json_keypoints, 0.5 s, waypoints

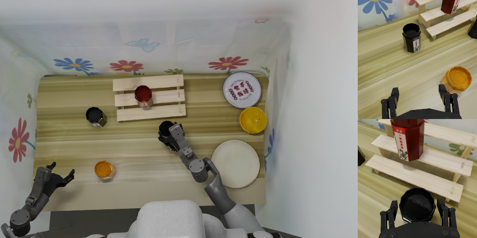R 426 33 119, 74 44 -51, 51 -86 0, 72. L 267 437 200, 75 -30 -59, -37 -93 0, 72. Camera 129 -7 1502, 24 0 -97, -3 -100 0
{"right": {"points": [337.6, -20.5, 180.1, 402.9, 72.0, 119.3, 449.9, -6.9, 119.1]}, "left": {"points": [177.3, 473.1, 270.8, 249.8, 393.9, 200.0, 284.4, 479.6, 199.9]}}

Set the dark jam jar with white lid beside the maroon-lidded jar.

{"right": {"points": [331.9, -82.4, 214.0, 407.7, -0.5, 150.1, 442.7, -86.0, 148.7]}, "left": {"points": [289.9, 447.2, 227.4, 359.5, 360.3, 163.0, 400.9, 442.9, 162.6]}}
